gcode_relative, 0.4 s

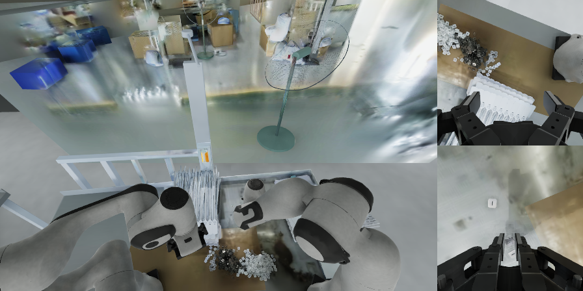R 363 -95 34, 0 0 -100, -94 34 0, 15. L 128 168 314, -2 2 -100, -45 89 3, 85. Camera -113 26 1083, 70 5 -71, 4 -100 -3

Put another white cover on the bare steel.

T1 G91 G1 X4.0 Y-1.2 Z-7.6 A0.0 B0.0 C0.0 S0.2
